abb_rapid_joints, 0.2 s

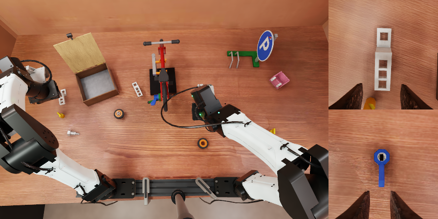R joints 31 88 45 -22 13 24, 309 -117 64, 48 1 -88, 4 -100 1, 22. L joints 35 116 89 -49 5 17, 366 492 86, 24 8 -97, 30 -95 0, 40. Camera 60 23 786, 32 2 -95, -1 -100 -2
T_ROB_R: MoveAbsJ [30.6,87.9,45.0,-21.6,13.3,24.1], vmax, fine, tool0;
T_ROB_R: g_MoveTo 22.3;
T_ROB_L: MoveAbsJ [35.0,116.5,88.5,-48.6,4.6,17.5], vmax, fine, tool0;
T_ROB_L: g_MoveTo 39.9;

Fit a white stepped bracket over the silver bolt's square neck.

T_ROB_L: MoveAbsJ [34.9,116.7,88.3,-48.4,4.7,17.5], vmax, fine, tool0;
T_ROB_L: g_MoveTo 39.7;
